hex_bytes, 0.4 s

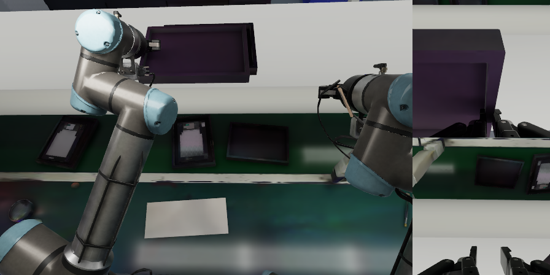R 297 535 469, 2 71 71, -100 0 3, 34. L -206 523 639, 1 71 70, -100 0 2, 11. Camera 1223, -4 84 53, 100 5 0

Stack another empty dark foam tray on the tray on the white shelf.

8008008008008008009D37A37809CD80C810816FFF
